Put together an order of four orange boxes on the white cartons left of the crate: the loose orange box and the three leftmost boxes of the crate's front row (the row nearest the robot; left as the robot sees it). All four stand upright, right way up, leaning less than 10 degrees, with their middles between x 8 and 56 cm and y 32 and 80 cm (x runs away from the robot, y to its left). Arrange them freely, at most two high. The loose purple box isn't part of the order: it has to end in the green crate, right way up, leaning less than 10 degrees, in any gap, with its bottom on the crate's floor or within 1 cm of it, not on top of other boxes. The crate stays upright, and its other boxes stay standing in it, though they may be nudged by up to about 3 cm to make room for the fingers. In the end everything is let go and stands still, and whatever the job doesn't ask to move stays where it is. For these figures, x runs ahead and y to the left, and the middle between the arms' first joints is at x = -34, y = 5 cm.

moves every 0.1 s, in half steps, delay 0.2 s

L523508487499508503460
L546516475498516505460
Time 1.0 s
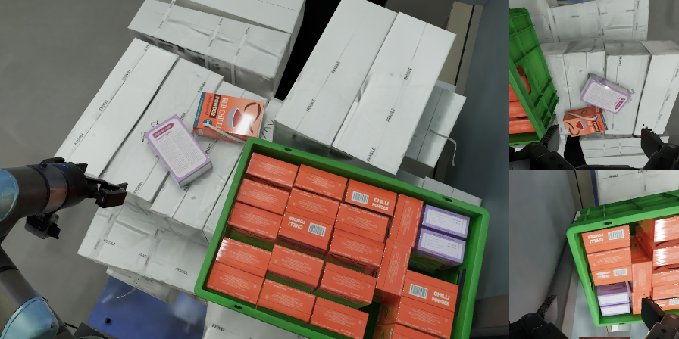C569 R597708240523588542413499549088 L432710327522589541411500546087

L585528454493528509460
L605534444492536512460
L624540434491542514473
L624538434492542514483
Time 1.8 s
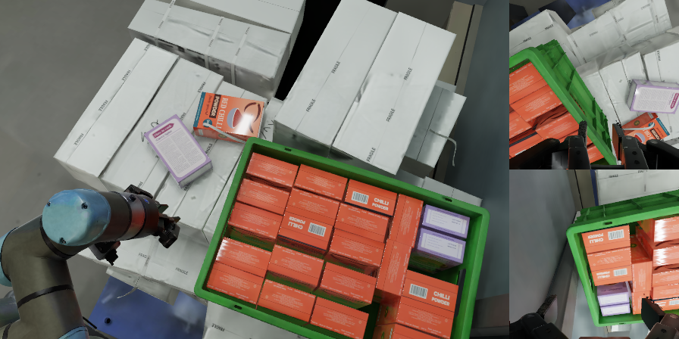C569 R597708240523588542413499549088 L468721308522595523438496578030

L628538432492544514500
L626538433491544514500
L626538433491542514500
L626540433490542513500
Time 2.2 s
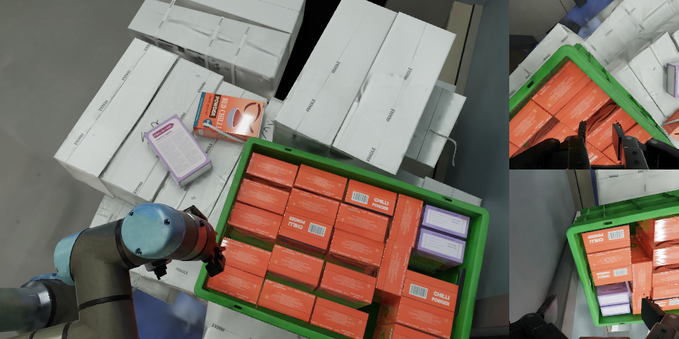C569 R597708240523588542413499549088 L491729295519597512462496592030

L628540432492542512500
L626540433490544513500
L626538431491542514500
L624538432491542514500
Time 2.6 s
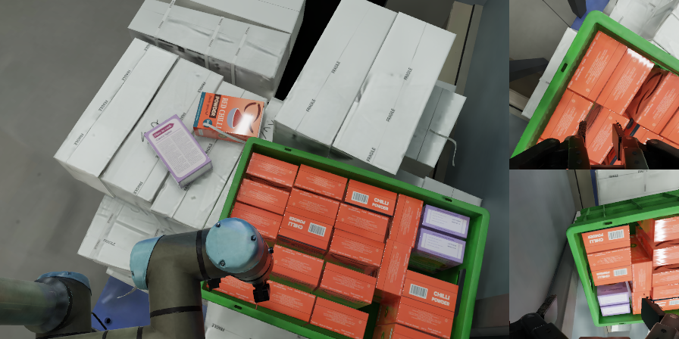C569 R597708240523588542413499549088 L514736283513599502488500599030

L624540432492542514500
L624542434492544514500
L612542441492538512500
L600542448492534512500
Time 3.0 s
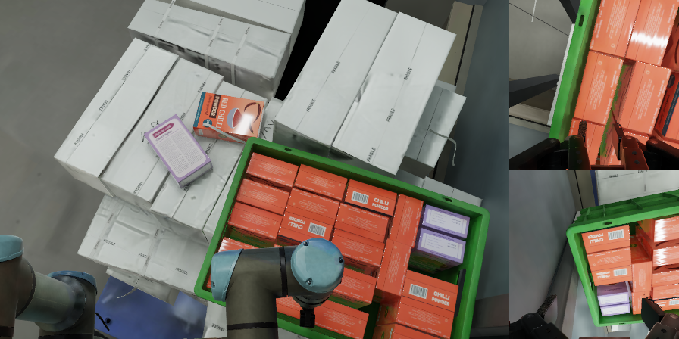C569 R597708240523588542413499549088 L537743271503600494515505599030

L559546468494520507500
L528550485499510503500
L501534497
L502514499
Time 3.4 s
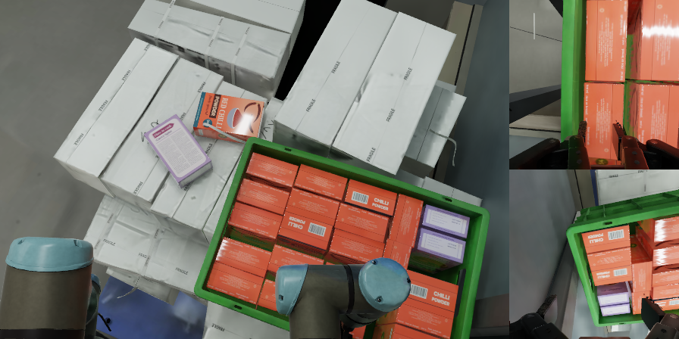C569 R597708240523588542413499549088 L549752264497600491529510595030

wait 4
L494504500
L487508501
L481512501500502500500
L482510503
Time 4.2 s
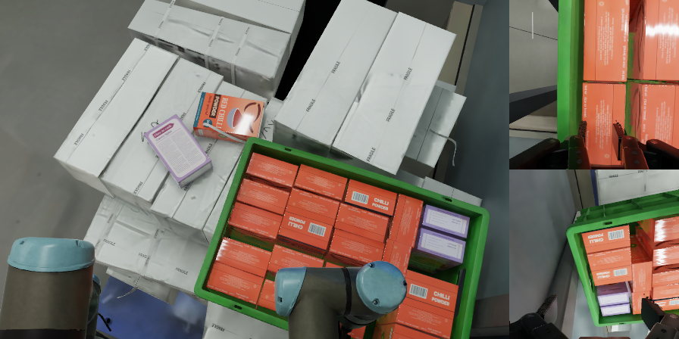C569 R597708240523588542413499549088 L549754264497600491530510595030

L482510503500504500500
L483508505
L482510503500504500500
L483512505
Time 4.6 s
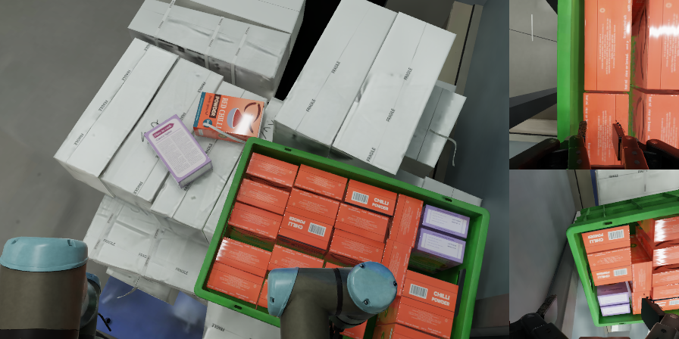C569 R597708240523588542413499549088 L546756264496600491531510594030

L490516502
L494516502
L498518501
L498522501
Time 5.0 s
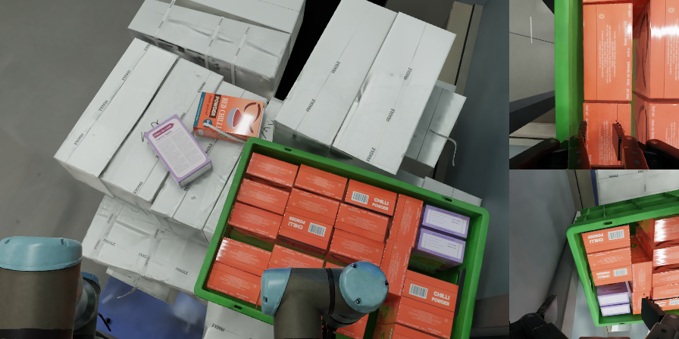C569 R597708240523588542413499549088 L543759265497600491532510594030

L500518500
L500512500
L500508500
L500508500
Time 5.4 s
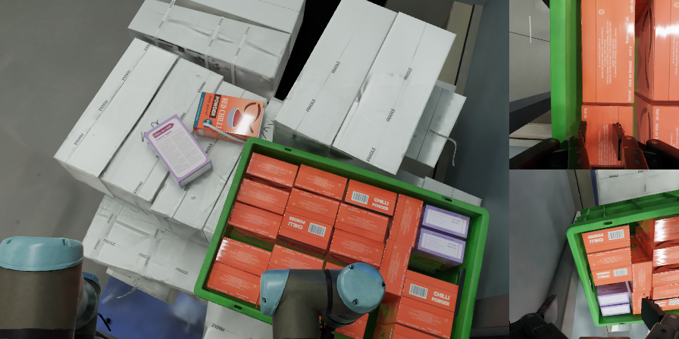C569 R597708240523588542413499549088 L543762265497600491532510594030

L498508501
L498508501
L498508501
L500508500
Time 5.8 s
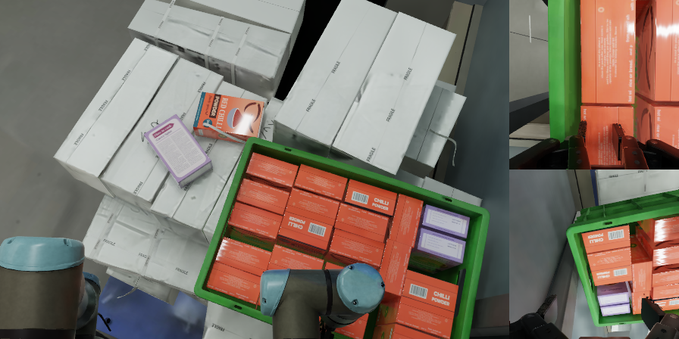C569 R597708240523588542413499549088 L543763265497600491532510594030

L500500500
hold
L498498501
hold
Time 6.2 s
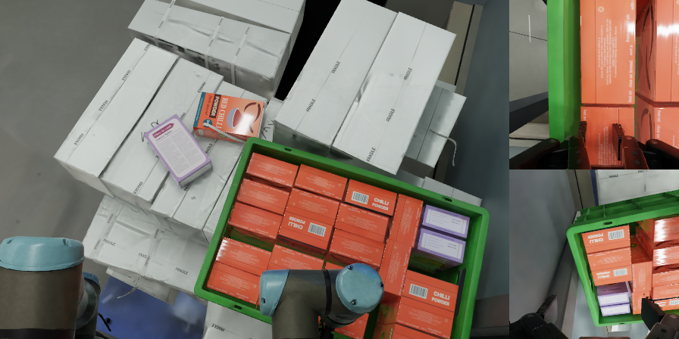C569 R597708240523588542413499549088 L543763265497600491532510594030

hold
L500484500
L500468500
L517464493
L532472488499496498500
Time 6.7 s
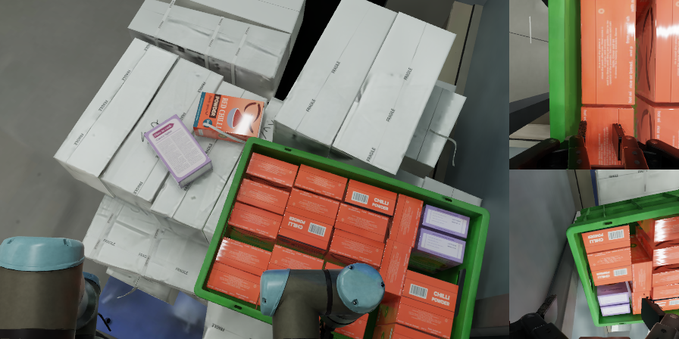C569 R597708240523588542413499549088 L543761265496600491532510594030

L541488484
L537496485500494500500
L522500491
L509500496
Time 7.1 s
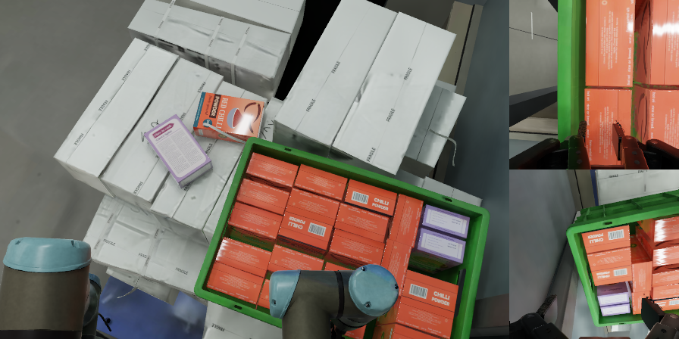C569 R597708240523588542413499549088 L549757262497600491530510595030

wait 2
L500504500
L500508500
L500516500
L500522500
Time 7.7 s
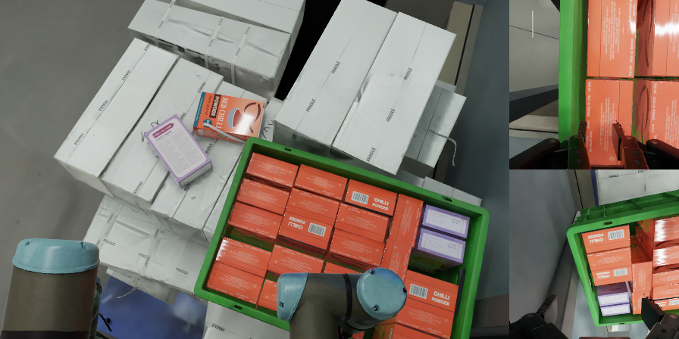C569 R597708240523588542413499549088 L550758262497600491529509595030

L500524500
L500522500
L500516500
L500512500
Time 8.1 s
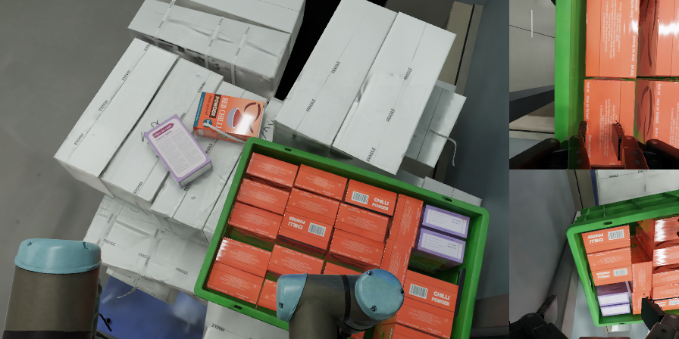C569 R597708240523588542413499549088 L550761262497600491529509595030

L500508500
L500508500
L500506500
hold
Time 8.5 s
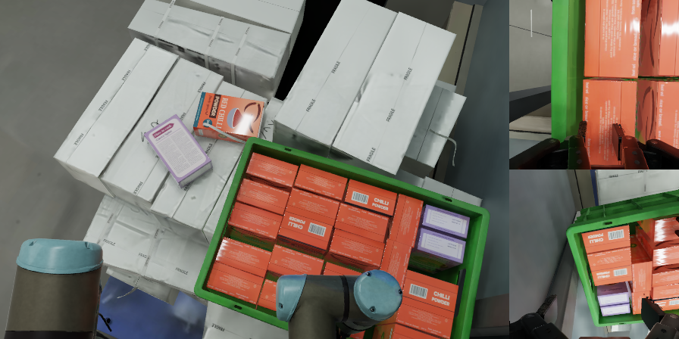C569 R597708240523588542413499549088 L550763262497600491529509595030

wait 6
L499504503
L497506503
L498506505500502500506
L496506506500502500506
L496506506501500502506
L494506507501500502506
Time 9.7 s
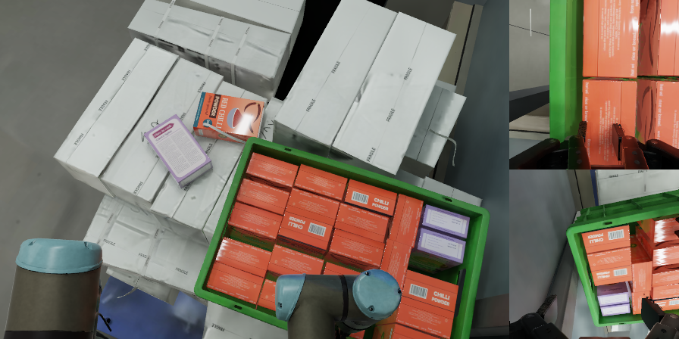C569 R597708240523588542413499549088 L551763263498600491530509595036

L495506509501500502506
L497506508501500502506
L496506506504500500500
L498506505508500499500
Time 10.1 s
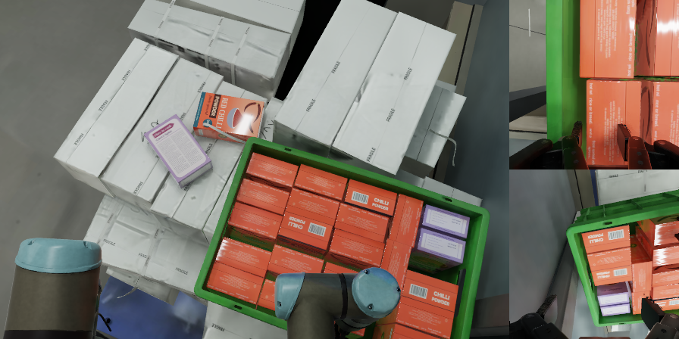C569 R597708240523588542413499549088 L551763263498600491530509595042

L497508503510500498500
L498508505513498499500
L497508503514500499500
L498508505514500499500
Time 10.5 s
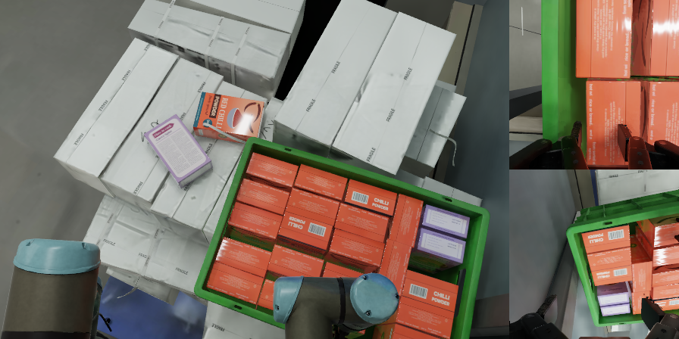C569 R597708240523588542413499549088 L551763264500600497530503595042

L498504505514500497500
L498500507516498496500
L497500503510500498500
hold
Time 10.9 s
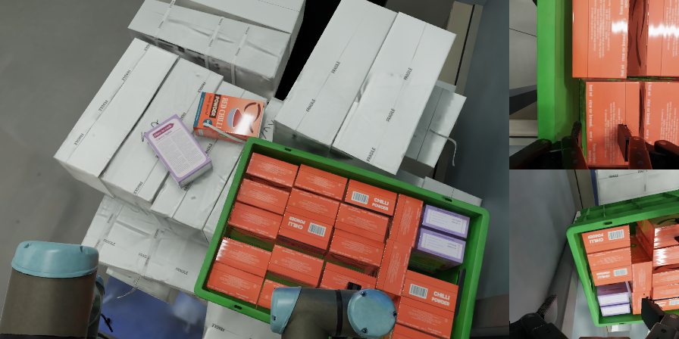C569 R597708240523588542413499549088 L551764265502600506530493595042

hold
hold
L500500500
hold
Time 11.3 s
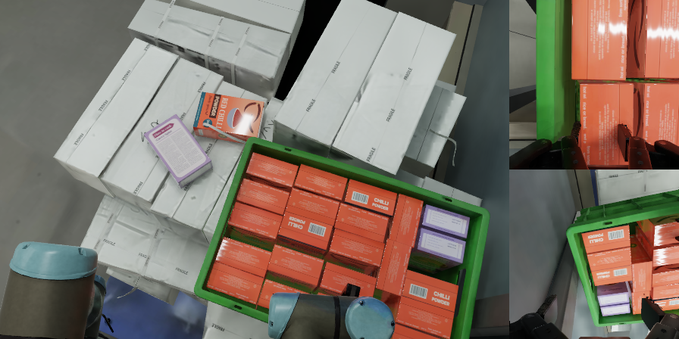C569 R597708240523588542413499549088 L551764265502600508530491595042

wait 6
L503500503504500499500
L507500506506500498500
L507502506504500499509
L504502505500500500509
L504506505498500501515
L504506505498500501507
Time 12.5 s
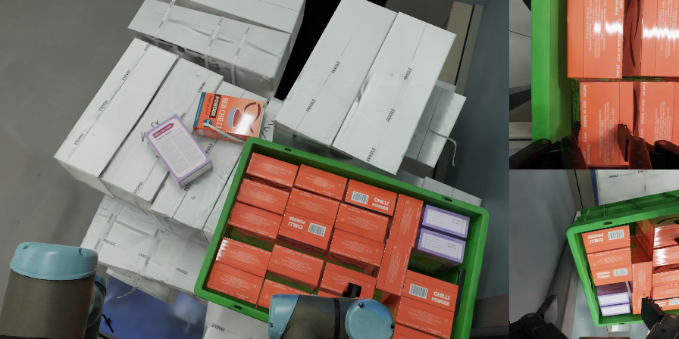C569 R597708240523588542413499549088 L552764266503599510530490595051

L503508501494500502513
L502506499493500503508
L500508500493500503507
L500508500493500503500
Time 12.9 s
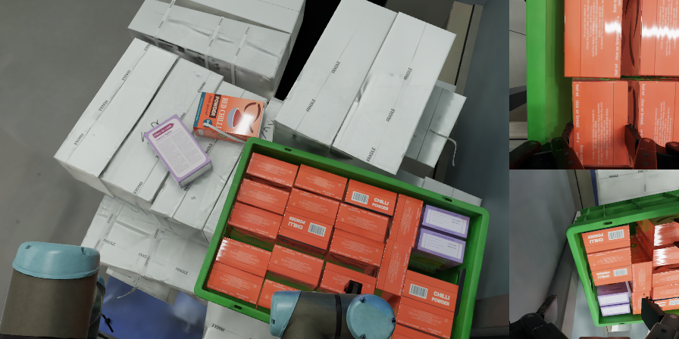C569 R597708240523588542413499549088 L552765267502600507530493595064

L500510500493500503500
L500512500491500504500
L500514500493500503500
L500516500
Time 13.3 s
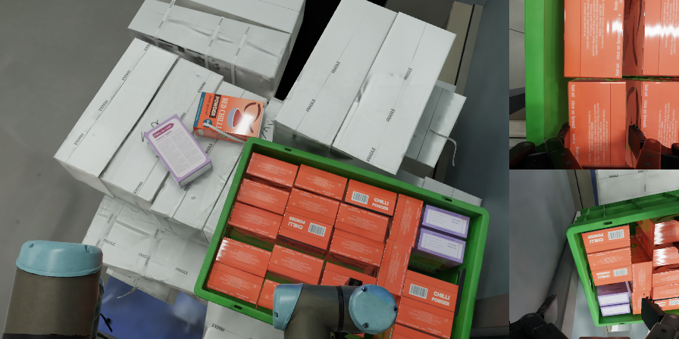C569 R597708240523588542413499549088 L552767267500600501530498595065

L502512499
L500508500
L500504500500500500466
L500502500500500500466
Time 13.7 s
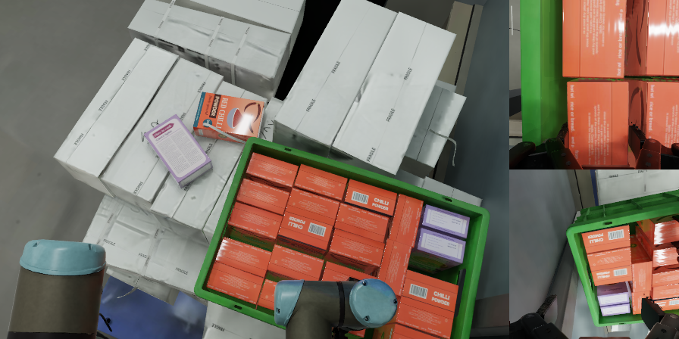C569 R597708240523588542413499549088 L552768266500600500530500595065

L500502500500500500466
L500502500501500502471
L500502500501500502471
L500502500501500502471
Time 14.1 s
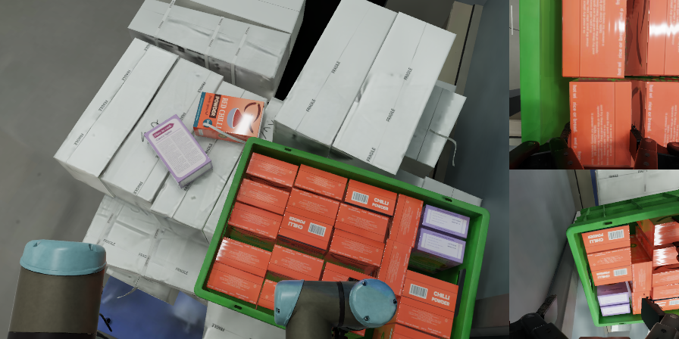C569 R597708240523588542413499549088 L552768266500600500530500595059

hold
hold
L500484500
L500468500
L502424499
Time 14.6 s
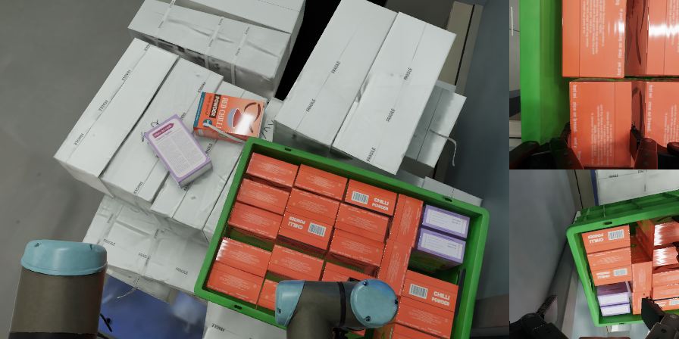C569 R597708240523588542413499549088 L552768267499600500530500595059

L502392499
L502358499
L500350500
L502340499
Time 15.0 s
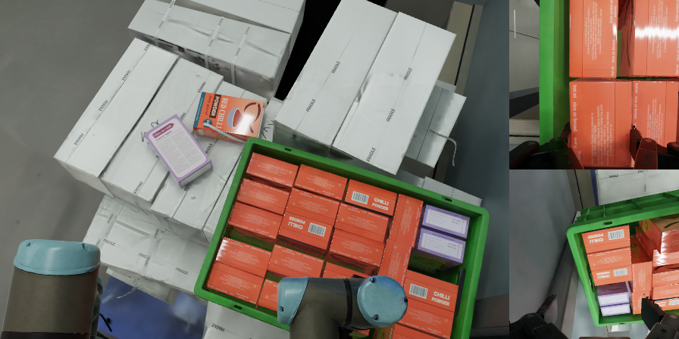C569 R597708240523588542413499549088 L552752267499600501530500595059

L502342499
L494344507499498498490
L487352516499496498490
L449404557499486498490
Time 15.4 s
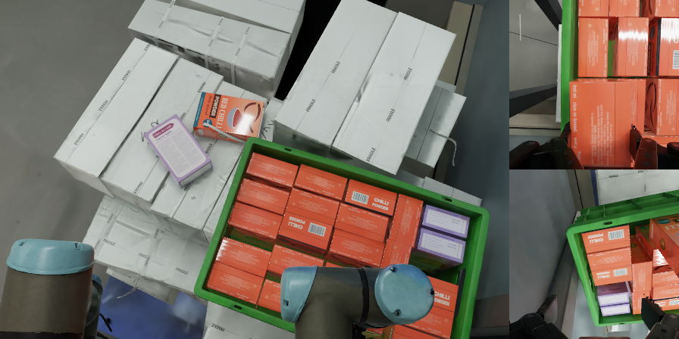C569 R597708240523588542413499549088 L551720267499600500530500595059

L422452591500478500490
L395492616498472501490
L399488615500474500490
L395494614500474500490
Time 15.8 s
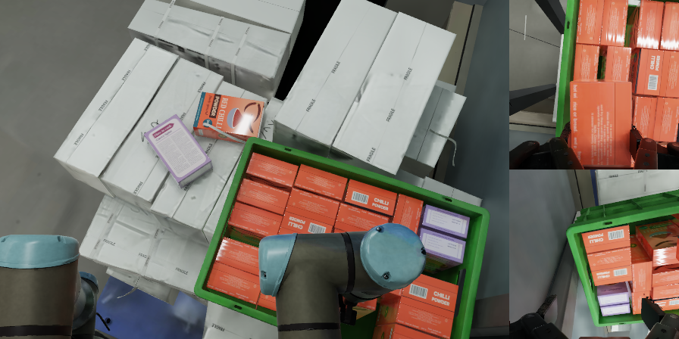C569 R597708240523588542413499549088 L540711281499600500519500598059

L397492616500474500490
L395494616499472498490
L399492615499472498490
L396494614500472500490
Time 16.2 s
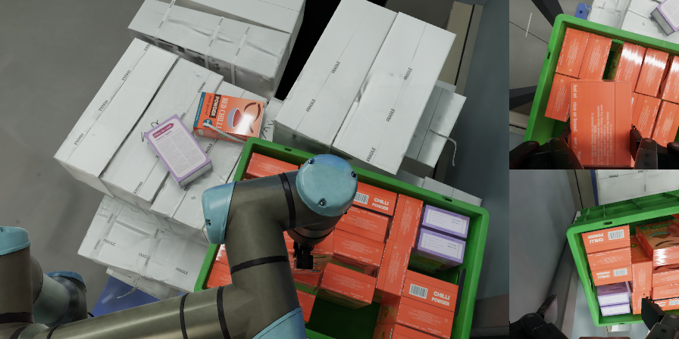C569 R597708240523588542413499549088 L518710305499600500500500600059

L396494614500474500490
L396494614500474500490
L397494616501474497490
L397496616502472499490
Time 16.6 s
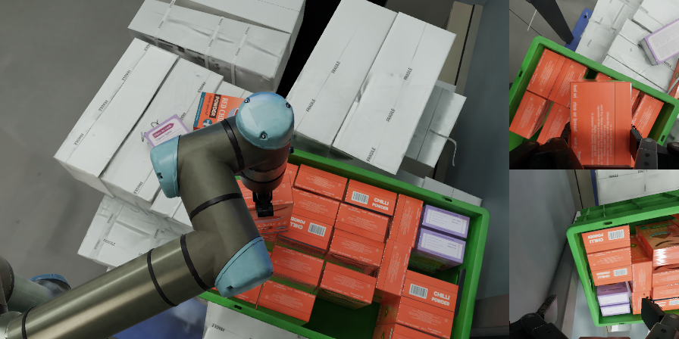C569 R597708240523588542413499549088 L502710323499600499485500599059

L399500615500472500490
L399510615500474500490
L401518614499474498490
L402534612500474500490
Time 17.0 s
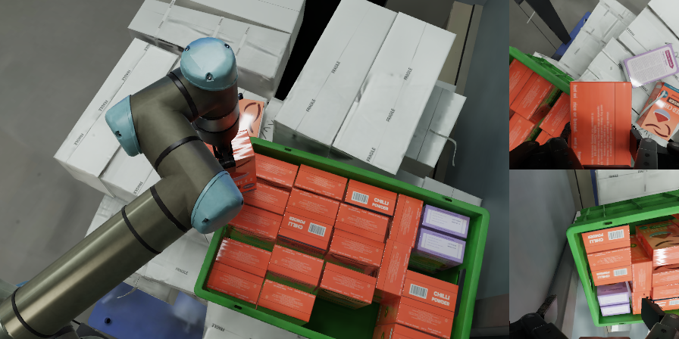C569 R597708240523588542413499549088 L483710345499600500467500595059

L403544609500474500490
L405554608500476500490
L404558606500476500490
L406560606500476500490
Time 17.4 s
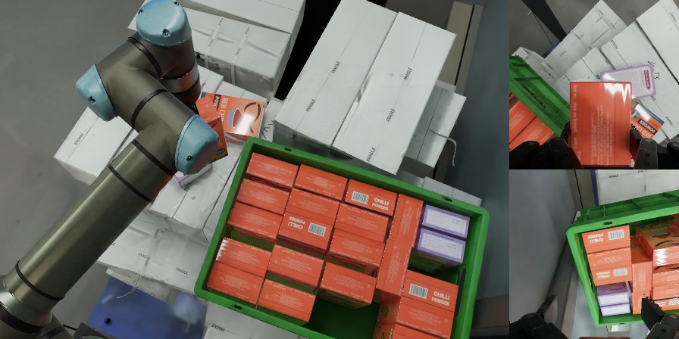C569 R597708240523588542413499549088 L465718365500600500452500588059

L407558607500474500490
L407558607500474500490
L407558607500474500490
L407558607502476499490
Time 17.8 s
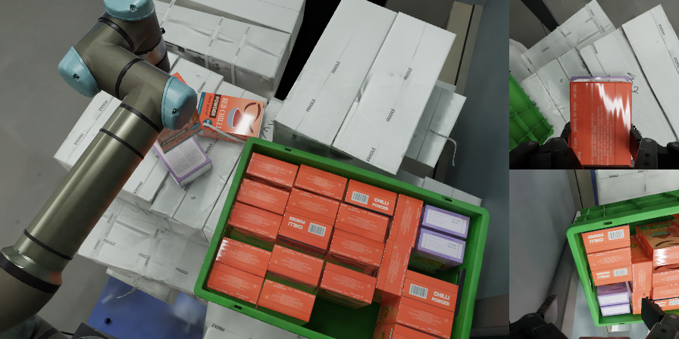C569 R597708240523588542413499549088 L445730387499600499437500578059

L407556607502476499490
L407558607500476500490
L405558608500474500490
L408558609500474500490
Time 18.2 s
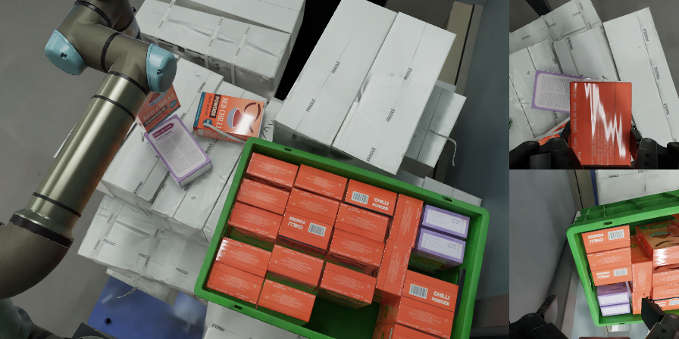C569 R597708240523588542413499549088 L430740404499600500427500569059

L405558608500474500490
L407558607500476500490
L406560606500474500490
L425566588500480500490
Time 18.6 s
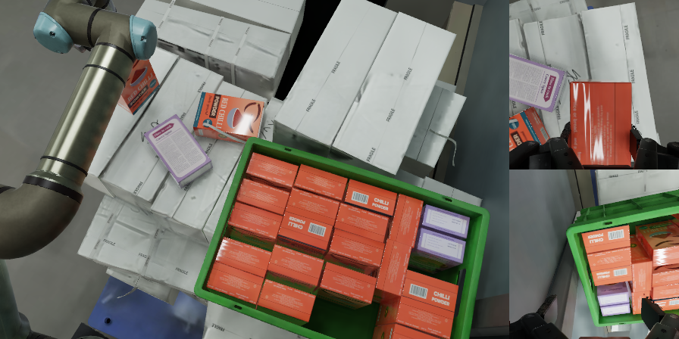C569 R597708240523588542413499549088 L413751424499600499417500556059

L440574566499484498490
L470570533499492498490
L487560516
L502544499
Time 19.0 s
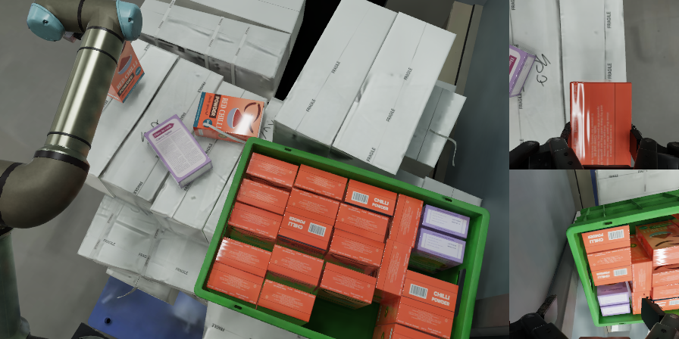C569 R597708240523588542413499549088 L401764438500600499412500547059

L502534499
L502518499500500500521
L503504501502500499521
L503498501502500499521
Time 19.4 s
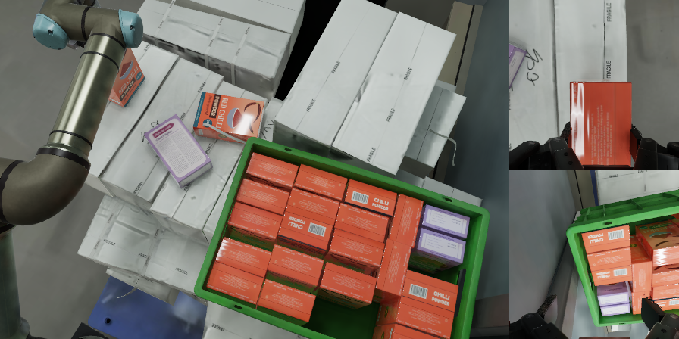C569 R597708240523588542413499549088 L401771437500600499411501546059

L502498499500500500516
L503496501
hold
hold
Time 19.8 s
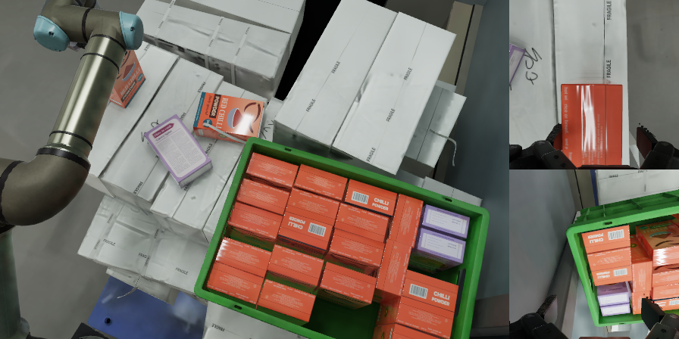C569 R597708240523588542413499549088 L401771438500600499411500546080

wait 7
L503472497500502500507
L507444495500502500507
L551450467502512499507
L592474440502520499500
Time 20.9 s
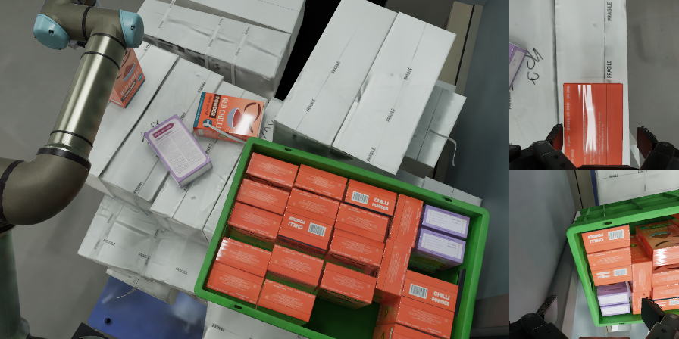C569 R597708240523588542413499549088 L402767437500600498412501547087

L624512417502528499500
L622528418500528500500
L619550419500526500500
L616558422500526500500
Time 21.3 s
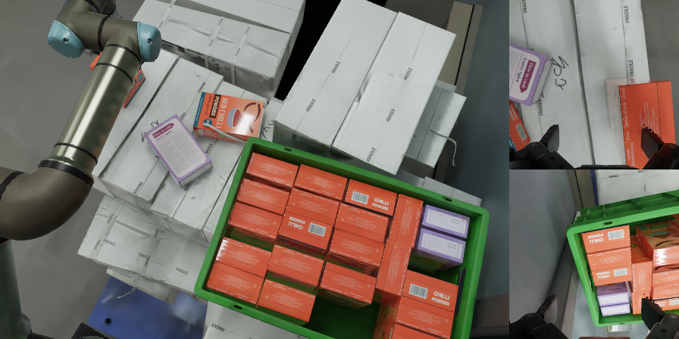C569 R597708240523588542413499549088 L421768425500600499419501559088

L614566423502526499500
L614566423502526499500
L607562428502524499500
L600558433500522500500
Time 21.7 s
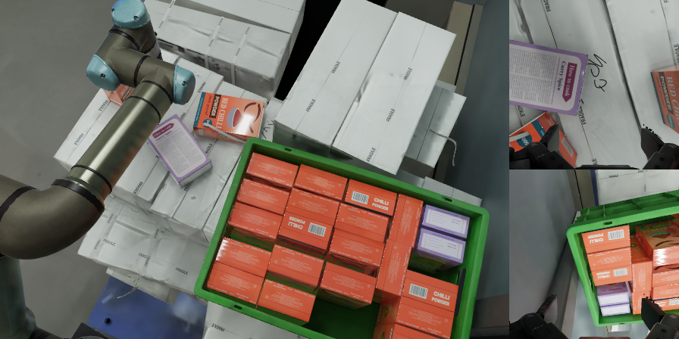C569 R597708240523588542413499549088 L442780410500600499430501572088

L576542448500518500500
L556530463500512500500
L528512483502506499500
L510504494
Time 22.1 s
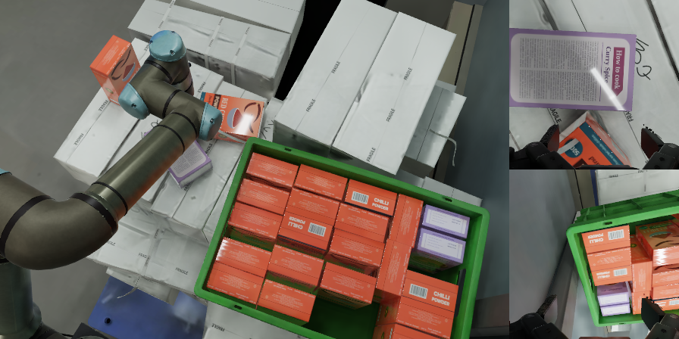C569 R597708240523588542413499549088 L458789400500600499439501580088

L498496501
L498496501
L498496501
L498496501
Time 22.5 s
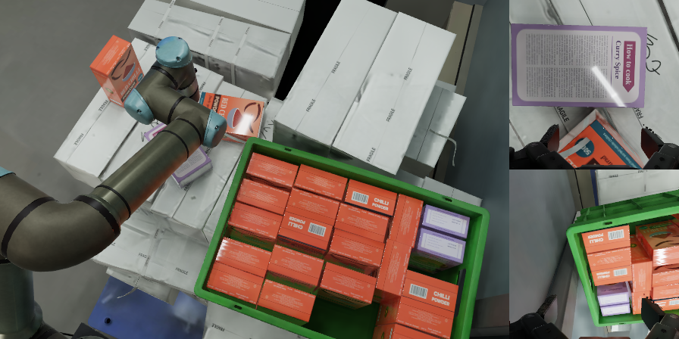C569 R597708240523588542413499549088 L459790399500600500440500580088

hold
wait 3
L500528500
L500556500
L500578500498502501500
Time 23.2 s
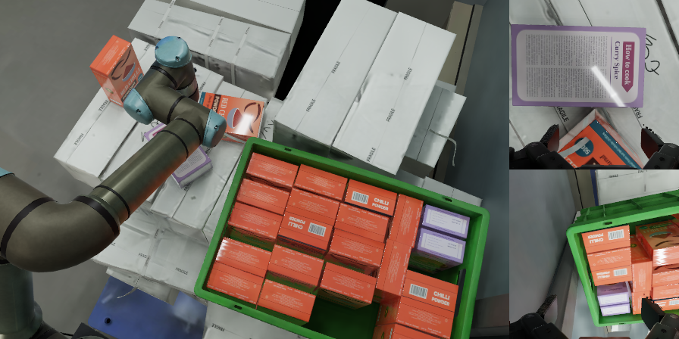C569 R597708240523588542413499549088 L458790399500600500440500580088

L498578501
L497574499
L497570497
L486546492500496500500
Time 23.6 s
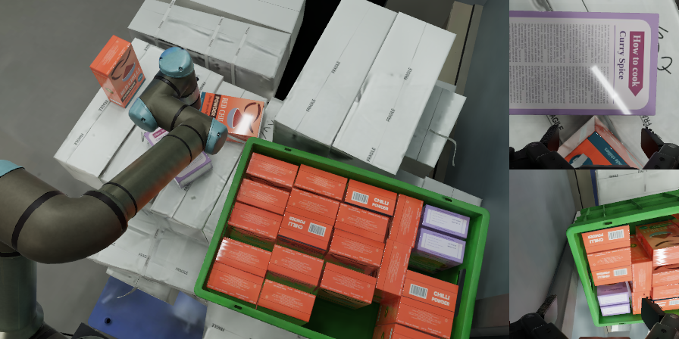C569 R597708240523588542413499549088 L458803400500600500440500580088

L476524488500492500500
L460506481500482500500
L454500482500476500500
L444502477498470501500
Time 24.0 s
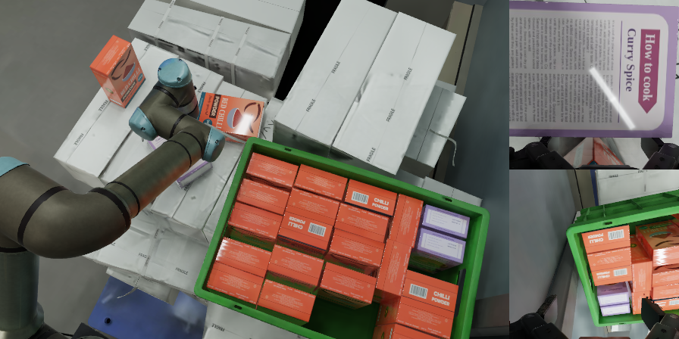C569 R597708240523588542413499549088 L455809398500600500437500578088

L444502477500468500500
L443502471500466500500
L445500470500466500500
L448500467498466501500
